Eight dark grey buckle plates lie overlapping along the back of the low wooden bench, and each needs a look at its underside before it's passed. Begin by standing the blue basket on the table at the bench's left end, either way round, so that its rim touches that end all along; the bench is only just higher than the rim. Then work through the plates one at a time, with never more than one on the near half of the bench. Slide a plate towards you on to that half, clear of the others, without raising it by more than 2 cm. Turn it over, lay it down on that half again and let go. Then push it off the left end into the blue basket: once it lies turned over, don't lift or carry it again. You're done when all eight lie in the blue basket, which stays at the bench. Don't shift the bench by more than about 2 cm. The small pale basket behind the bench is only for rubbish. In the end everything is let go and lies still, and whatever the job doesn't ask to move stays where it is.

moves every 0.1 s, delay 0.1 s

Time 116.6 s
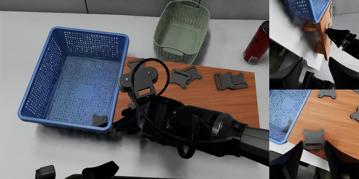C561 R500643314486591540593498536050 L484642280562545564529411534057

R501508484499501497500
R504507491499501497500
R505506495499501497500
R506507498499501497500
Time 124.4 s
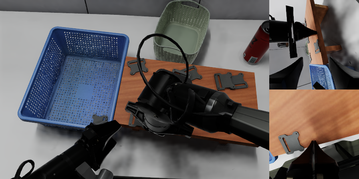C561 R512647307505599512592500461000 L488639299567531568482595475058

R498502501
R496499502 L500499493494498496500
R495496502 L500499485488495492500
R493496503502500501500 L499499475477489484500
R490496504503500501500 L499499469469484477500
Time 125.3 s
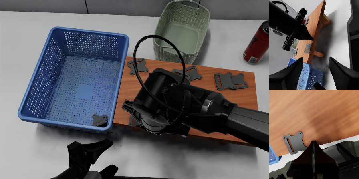C561 R509647308504599515592503460000 L487639287564540565524570433058

R478495510505496502500 L501495489456470455500
R475496511504496502500 L502495490456470455500
R475495511505493501500 L501496491456469454500
R476495511506491500500 L501497492457469455500
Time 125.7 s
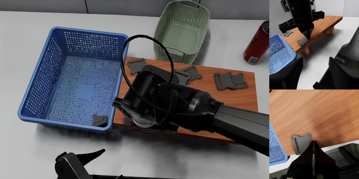C561 R502647312501598520593506463000 L486638283563543564571501429058

R476495511508489500500 L501498494457469455500
R476495512509488500500 L501500495458469456500
R476495514508486500500 L502501496458469456500
R475495515508485499500 L502501497458469456500
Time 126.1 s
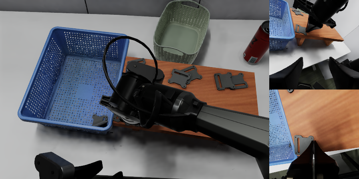C561 R497647315500597526596508472000 L485639281563545563575444465058

R475495515508485499500 L501501498461471459500
R475495514508486499500 L501501499465473462500
R476495513507487500500 L501501500474479471500
R476495513507487501500 L502500501481484478500
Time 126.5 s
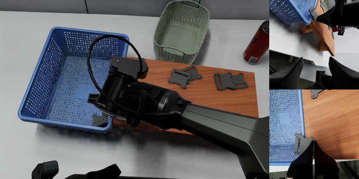C561 R489646320497595532599508486000 L484641280563546563546413518058

R480494511508485501500 L502499501490490488500
R482494509508483501500 L502498501496495494500
R486489506508481502500 L502498500500497498500
R490487504507480501500 L501498501
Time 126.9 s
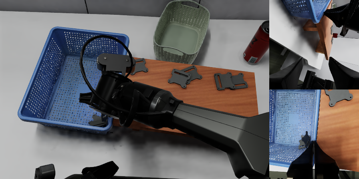C561 R483646324489592537599511503000 L484642280563546563531411535058

R499482513506484500530 L501498501
R505476524505488499530 L502498501
R517477543504491498540
R525478558504492496536
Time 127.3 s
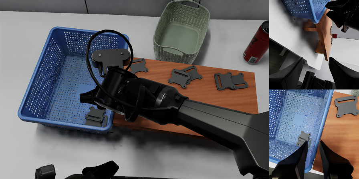C561 R484643331484591539598509519041 L484642280562545564530411534058

R530486563503492495523
R531495562503492494507
R524501547501494494500
R516502533501495495500
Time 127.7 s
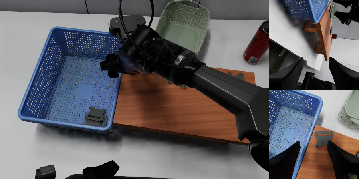C561 R493641350486590541597504525064 L484641280562545565530411534058

R508499517500497497500
R502495506
R499493501
R499493500
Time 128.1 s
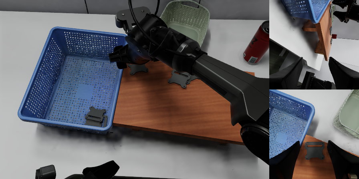C561 R496643356487591540596501528064 L484641280562545565530411534058

R499493500
R500494499
R500495499
R499496499
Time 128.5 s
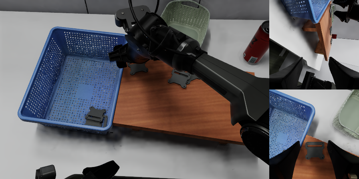C561 R496643356487591540596501528064 L484641280562545565530411534058

R499496500
R499497500
R500498500
hold
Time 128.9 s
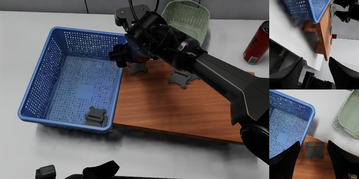C561 R496642356487591540596501528064 L484641280562545565530411534058

hold
R501504499501500501500
R503509498502500500500
R502512499
R502513500
R501512501
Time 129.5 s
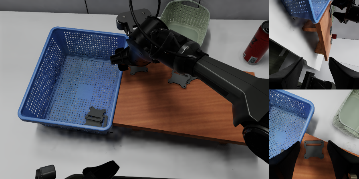C561 R497645355488591540596500529064 L484641280562545565530411534058

R501513501
R501508501501500501495
R501507501501500500495
R500507501500500500494
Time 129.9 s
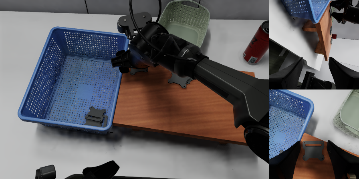C561 R497646355487590541596501529061 L484641280562545565530411534058

R500507500500500500494
R500507500500500500494
R500507500500500500494
R500507500500501499494
